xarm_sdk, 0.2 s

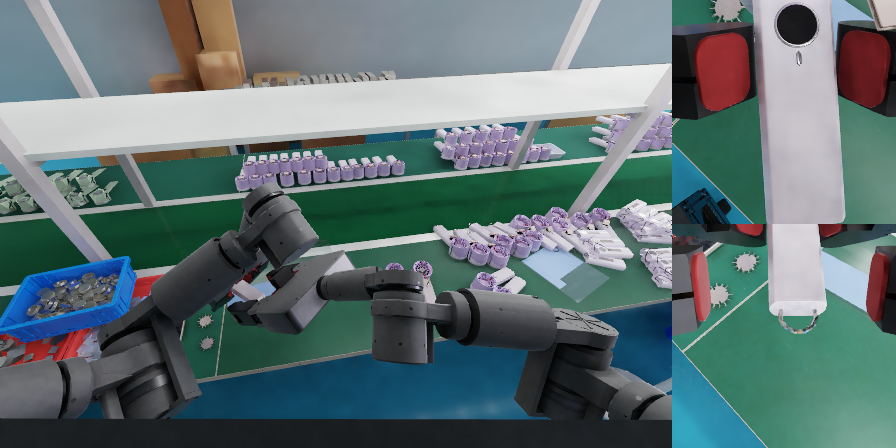R 541 202 235, 40 63 -67, 81 -58 -6, 106. L 596 282 185, 27 38 -88, 78 -63 -3, 13. Base. Camera 132 1 847, 74 1 -68, 0 -100 0
right.set_servo_cartesian([541.0, 201.7, 235.0, -175.1, -48.0, 50.8])
right.set_gripper_position(850)
left.set_servo_cartesian([595.5, 281.5, 185.3, -178.1, -27.8, 50.1])
left.set_gripper_position(104)
base.move(0.0, 0.0, 0.0)

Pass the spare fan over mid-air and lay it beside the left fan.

right.set_servo_cartesian([542.3, 199.6, 233.1, -175.7, -47.7, 50.9])
right.set_gripper_position(847)
left.set_servo_cartesian([595.7, 281.5, 185.5, -178.2, -27.7, 50.1])
left.set_gripper_position(34)
